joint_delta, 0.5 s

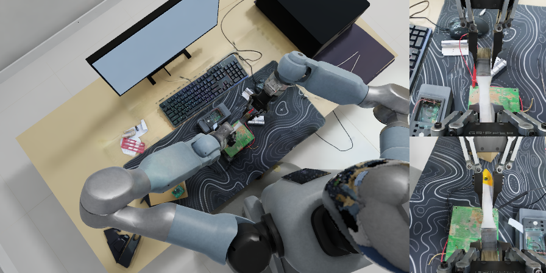R joints -12 52 -29 96 5 -19 -75, 366 5 172, -24 56 -80, 91 41 1, 23. L joints 130 39 -64 -126 -81 16 -10, 337 67 169, 22 -50 -84, -91 -41 0, 17. Camera 165 255 1277, 17 -6 -98, -34 -94 0

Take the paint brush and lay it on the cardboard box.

R544470471505544504503522 L473443544487551502531483
